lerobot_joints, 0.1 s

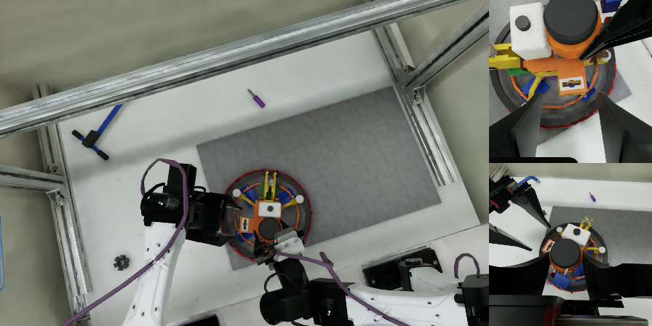R joints 78 91 54 -11 63 46, 211 15 147, 94 11 -33, 11 -99 -2, 63. L joints -22 103 81 -71 26 -84, 253 93 141, -18 -40 -90, -89 45 -2, 63. Camera 233 70 956, 18 -5 -98, -28 -96 0
{"right_j1.pos": 77.7, "right_j2.pos": 91.0, "right_j3.pos": 54.2, "right_j4.pos": -10.6, "right_j5.pos": 62.7, "right_j6.pos": 45.9, "right_grip.pos": 73, "left_j1.pos": -21.8, "left_j2.pos": 102.5, "left_j3.pos": 81.1, "left_j4.pos": -71.1, "left_j5.pos": 26.1, "left_j6.pos": -84.1, "left_grip.pos": 73}

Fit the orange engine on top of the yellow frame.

{"right_j1.pos": 79.0, "right_j2.pos": 92.9, "right_j3.pos": 52.5, "right_j4.pos": -5.6, "right_j5.pos": 66.4, "right_j6.pos": 43.6, "right_grip.pos": 26, "left_j1.pos": -21.8, "left_j2.pos": 102.5, "left_j3.pos": 81.1, "left_j4.pos": -71.1, "left_j5.pos": 26.1, "left_j6.pos": -84.1, "left_grip.pos": 73}
